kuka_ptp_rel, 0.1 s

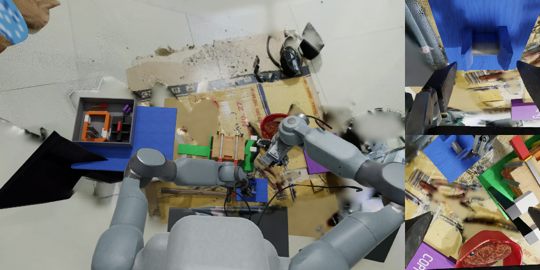R joints 22 39 -85 94 -6 11 -59, 424 -239 257, -4 8 -100, 59 81 4, 100. L joints 8 -87 85 -66 127 -25 -7, 326 -210 75, 0 -49 -87, 100 0 0, 64. Camera 71 31 1518, 33 1 -95, 6 -100 1

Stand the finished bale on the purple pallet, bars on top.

R: PTP_REL {A1 -1.71, A2 1.59, A3 2.09, A4 -1.56, A5 3.00, A6 -4.92, A7 -0.01}
R: GRIP(100.6)
L: PTP_REL {A1 -0.56, A2 2.12, A3 -0.41, A4 -4.55, A5 -0.42, A6 -1.51, A7 2.22}
L: GRIP(63.9)
